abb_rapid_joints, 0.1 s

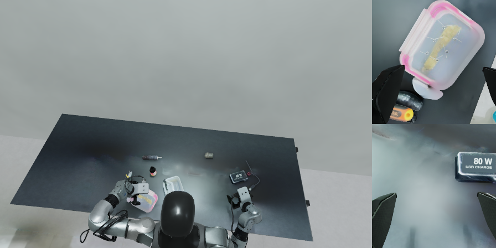R joints -7 -22 -41 -29 -15 51 81, 238 -275 107, 72 32 -62, 40 -92 -2, 82. L joints -79 107 -89 -22 -35 18 -53, 197 232 88, 4 -29 -96, -99 -16 1, 81. Camera -98 -9 1217, 57 2 -82, 7 -100 2
T_ROB_R: MoveAbsJ [-6.8,-22.0,-40.8,-28.5,-15.4,50.9,80.8], vmax, fine, tool0;
T_ROB_R: g_MoveTo 81.8;
T_ROB_L: MoveAbsJ [-79.2,107.0,-88.6,-22.2,-35.5,17.8,-52.5], vmax, fine, tool0;
T_ROB_L: g_MoveTo 81.2;

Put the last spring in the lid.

T_ROB_L: MoveAbsJ [-79.5,106.9,-88.1,-22.3,-36.1,18.1,-52.6], vmax, fine, tool0;
T_ROB_L: g_MoveTo 81.4;
